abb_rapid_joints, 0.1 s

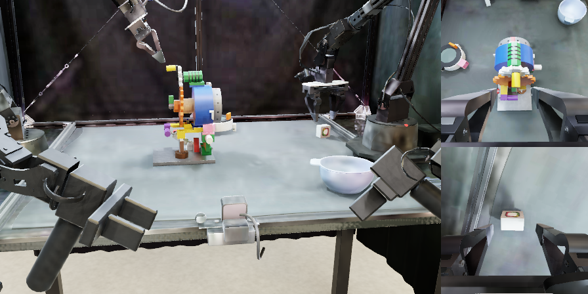R joints -63 -14 49 1 54 7, 201 -361 73, 1 1 -100, -35 94 1, 58. L joints 15 -23 23 -11 56 18, 65 123 262, 0 -58 -81, -100 -1 0, 44. Camera -1022 106 369, 95 -11 -30, -12 -99 0
T_ROB_R: MoveAbsJ [-63.1,-13.8,48.8,0.6,54.1,6.6], vmax, fine, tool0;
T_ROB_R: g_MoveTo 58.0;
T_ROB_L: MoveAbsJ [15.3,-23.3,22.9,-10.8,56.2,17.5], vmax, fine, tool0;
T_ROB_L: g_MoveTo 43.8;

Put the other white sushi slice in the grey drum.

T_ROB_R: MoveAbsJ [-63.9,-12.2,47.1,0.2,55.5,6.8], vmax, fine, tool0;
T_ROB_R: g_MoveTo 58.6;
T_ROB_L: g_MoveTo 44.2;
